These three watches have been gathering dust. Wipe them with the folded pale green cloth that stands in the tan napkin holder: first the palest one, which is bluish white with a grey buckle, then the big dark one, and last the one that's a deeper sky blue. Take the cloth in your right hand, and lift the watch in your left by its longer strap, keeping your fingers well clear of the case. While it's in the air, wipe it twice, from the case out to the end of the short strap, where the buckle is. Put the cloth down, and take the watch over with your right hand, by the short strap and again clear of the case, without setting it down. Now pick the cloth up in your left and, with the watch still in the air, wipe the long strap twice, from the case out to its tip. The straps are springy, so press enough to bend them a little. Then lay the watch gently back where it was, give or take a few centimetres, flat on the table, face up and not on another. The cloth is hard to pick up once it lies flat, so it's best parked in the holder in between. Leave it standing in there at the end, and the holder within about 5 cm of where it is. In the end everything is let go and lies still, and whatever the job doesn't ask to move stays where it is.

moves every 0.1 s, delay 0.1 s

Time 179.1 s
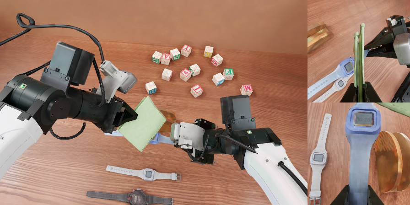C559 R518666316432569525511476597016 L492633319570569518562453437005

L499530508
L496544508496500502496
L487544505495501503496
L480536502495502503496
L477529502497503502496
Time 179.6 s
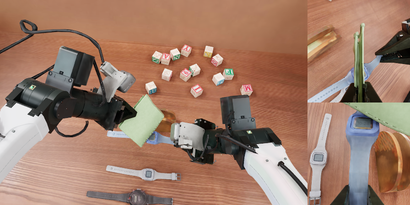C559 R518666316432569525511476597016 L490641324570568521564454438005

L477530500498503501496
L474534498497504501496
L472535499497504501496
L470532500498505500496
L470532498498505500496
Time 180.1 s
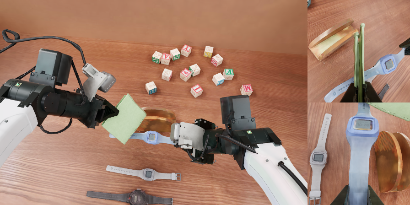C559 R518666316432569525511476597016 L478648329569569522565454440005

L471528495498505500496
L473524494498505500496
L475520493498506500496
L475519494499505500496
L474507495500505499496
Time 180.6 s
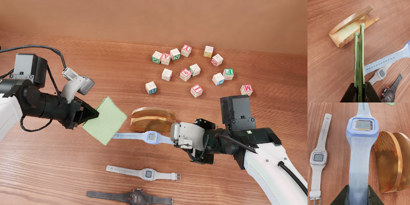C559 R518666316432569525511476597016 L464656330569570520565453441005

L473496496501505499496
L476472496503505499496
L480454495505505499496
L499446491506505499496
L516447488506505499496
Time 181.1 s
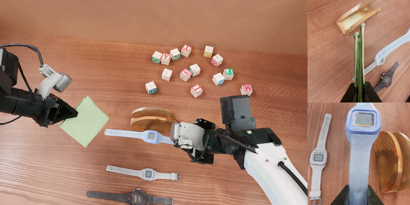C559 R518666316432569525511476597016 L453648328569571517565450442005

L532461486505503499496
L542471485504502498496
L543482485
L543493485496498499496
L542501484494497500496
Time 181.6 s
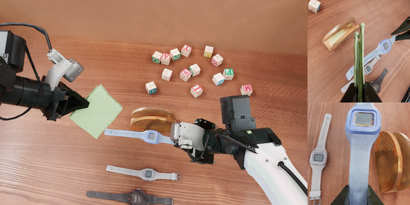C559 R518666316432569525511476597016 L465633326571568520561456434005

L542506483492497501496
L527508486492496501496
L527509487493496502496
L531510488495496502496
L536509486496497502496
